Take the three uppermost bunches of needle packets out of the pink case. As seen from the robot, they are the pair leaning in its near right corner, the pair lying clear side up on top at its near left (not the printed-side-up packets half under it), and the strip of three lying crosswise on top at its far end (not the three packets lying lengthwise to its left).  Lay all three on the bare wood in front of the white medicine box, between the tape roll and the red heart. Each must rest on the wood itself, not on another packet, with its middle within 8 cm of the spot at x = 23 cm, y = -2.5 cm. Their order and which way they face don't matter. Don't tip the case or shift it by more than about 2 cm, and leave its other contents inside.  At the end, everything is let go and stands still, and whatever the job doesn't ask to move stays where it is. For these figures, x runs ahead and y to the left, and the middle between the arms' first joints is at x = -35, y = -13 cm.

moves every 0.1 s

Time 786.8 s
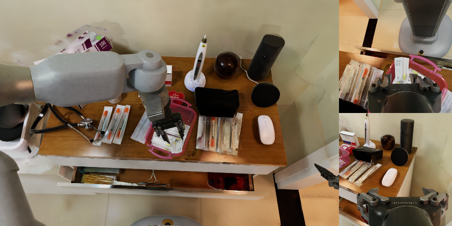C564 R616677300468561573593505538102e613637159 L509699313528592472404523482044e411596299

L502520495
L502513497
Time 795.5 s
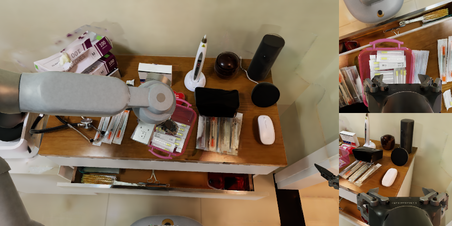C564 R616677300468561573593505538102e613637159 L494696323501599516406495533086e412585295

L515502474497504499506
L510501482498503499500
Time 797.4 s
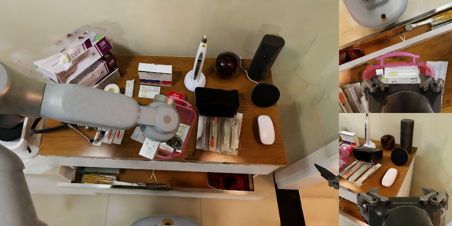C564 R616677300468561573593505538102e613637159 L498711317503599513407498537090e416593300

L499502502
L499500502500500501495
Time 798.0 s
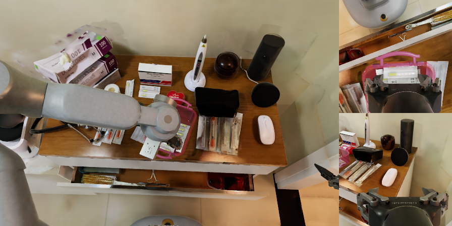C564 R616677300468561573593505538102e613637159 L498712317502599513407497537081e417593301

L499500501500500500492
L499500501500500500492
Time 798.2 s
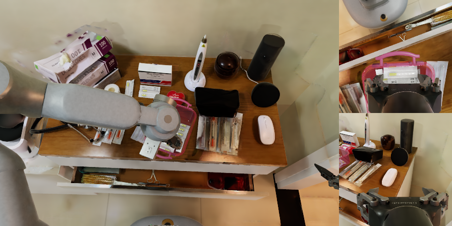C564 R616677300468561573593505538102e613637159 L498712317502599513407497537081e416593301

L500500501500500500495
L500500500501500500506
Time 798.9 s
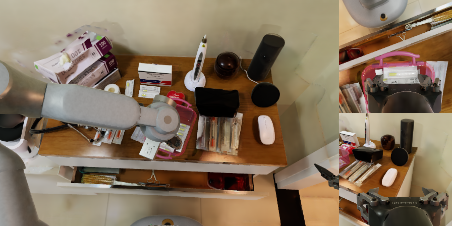C564 R616677300468561573593505538102e613637159 L498712317502599514407497537081e416593300

L501491501
L502480502
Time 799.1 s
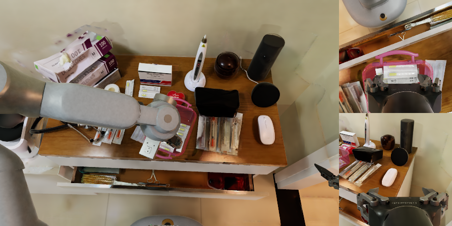C564 R616677300468561573593505538102e613637159 L498709317502599514407497537081e416591300

L502472503
L503465506
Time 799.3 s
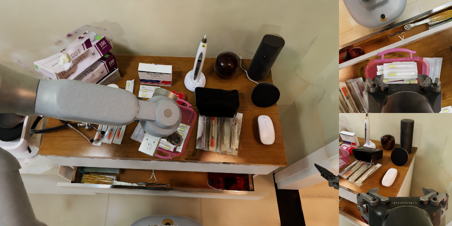C564 R616677300468561573593505538102e613637159 L498703318502599514407497537081e415588298

L503463505
L503471506
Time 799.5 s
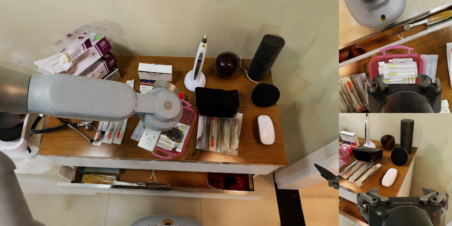C564 R616677300468561573593505538102e613637159 L499696319502599514407497537081e414585296

L503481505
L501492502
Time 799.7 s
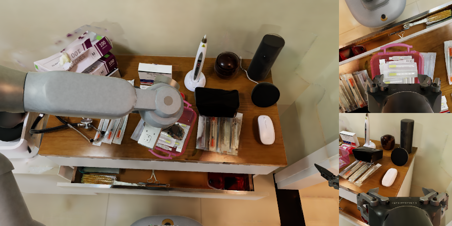C564 R616677300468561573593505538102e613637159 L499694319502599514407497537081e414583295

L501496501
hold
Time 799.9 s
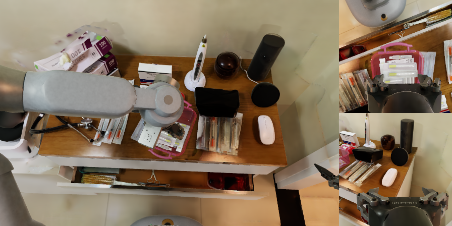C564 R616677300468561573593505538102e613637159 L499693319502599514407497537081e414583295

hold
L499499503500503500500
L497499505500506500500
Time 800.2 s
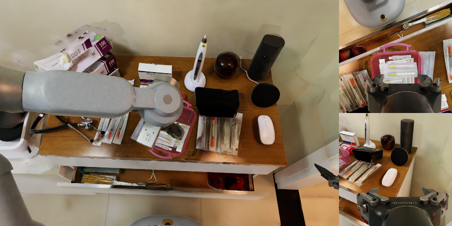C564 R616677300468561573593505538102e613637159 L499693320502599514408497540081e413583295

L493499512501513500500
L489500515501519500500
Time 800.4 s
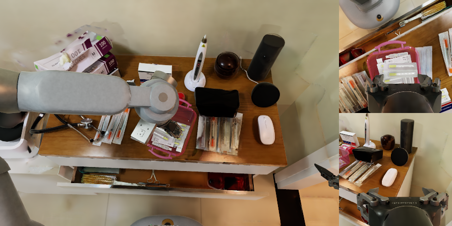C564 R616677300468561573593505538102e613637159 L497693322504599515414496551081e410585294

L485500520501525501500
L483500523501530501500
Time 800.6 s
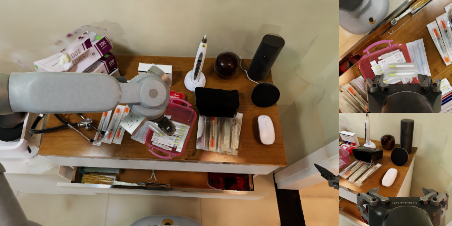C564 R616677300468561573593505538102e613637159 L495693326507599515425495566081e407584292

L482499525501531501500
L471497529502537504500e542420463
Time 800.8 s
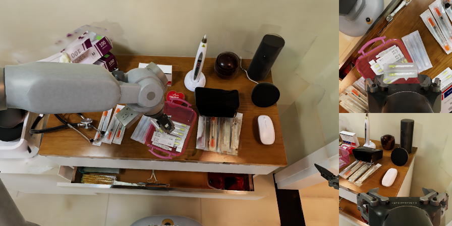C564 R616677300468561573593505538102e613637159 L496693330511598515437495577081e412575288

L461498532500541507500e526453476
L456499532499545509500e519473487
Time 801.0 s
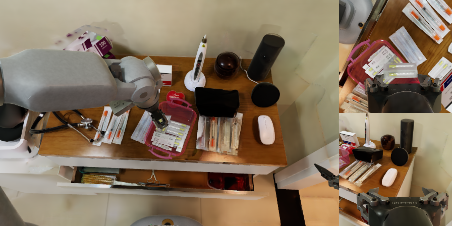C564 R616677300468561573593505538102e613637159 L493693335513598515454493589081e416568285

L455500532497547512500e525481495
L455502532496547514500e532487503
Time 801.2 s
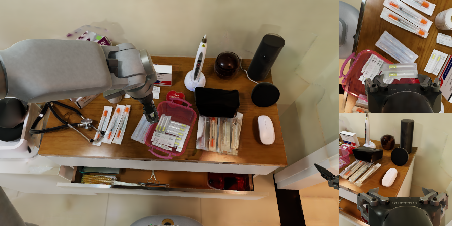C564 R616677300468561573593505538102e613637159 L488693340511599511481492598081e419565285

L456506533496545515500e532496510
L461508533497540514500e525506515
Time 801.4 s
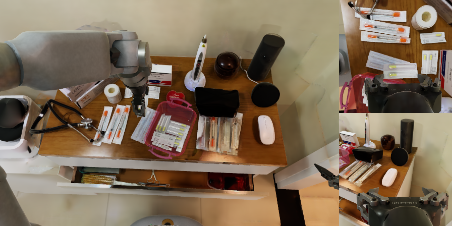C564 R616677300468561573593505538102e613637159 L479694346503600505515494599081e425565287

L478526525499525508500
L490543517499515504500
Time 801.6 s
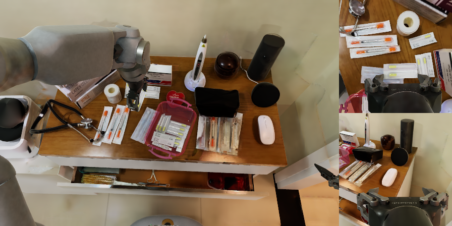C564 R616677300468561573593505538102e613637159 L476700351500600505531495595081e428569291

L494547505498508503500
L498538503e497527517
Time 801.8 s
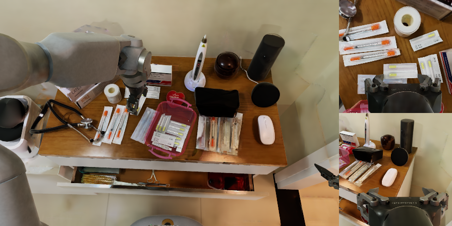C564 R616677300468561573593505538102e613637159 L474710352498600504535497594081e430574295

L500524502e491521511
L501517500
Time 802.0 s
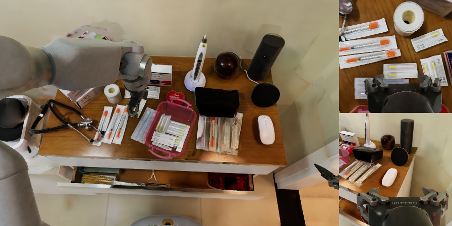C564 R616677300468561573593505538102e613637159 L474714351498600504535497594081e428578297

L501507502
L500502501
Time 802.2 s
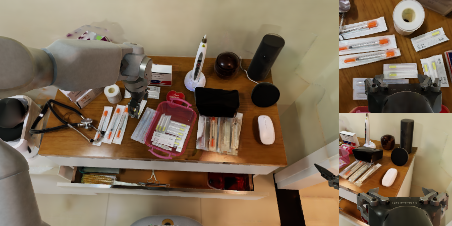C564 R616677300468561573593505538102e613637159 L474715352498600504535497594081e428579298

hold
hold
hold
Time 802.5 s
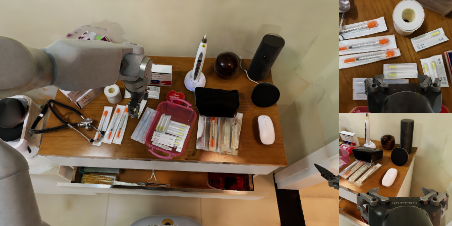C564 R616677300468561573593505538102e613637159 L474715352498600504535497594081e428579298

L500500501501500500514
L500500500501500500511
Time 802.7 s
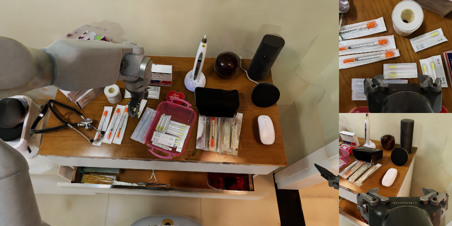C564 R616677300468561573593505538102e613637159 L474715352498600504535497594087e428579298

L500500499500500500508
hold
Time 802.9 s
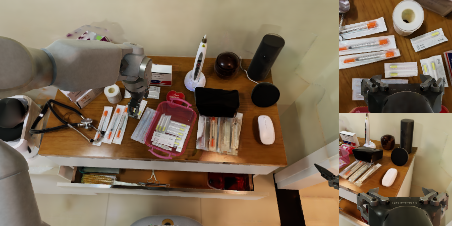C564 R616677300468561573593505538102e613637159 L474715352498600504535497594091e428579298

hold
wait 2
L501494500
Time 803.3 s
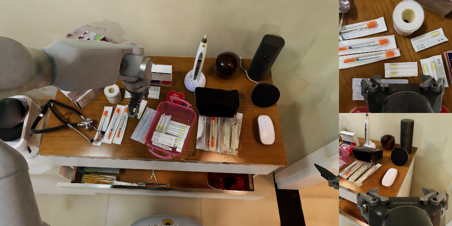C564 R616677300468561573593505538102e613637159 L474715352498600504535497594091e428578298

L501487500
L500471498
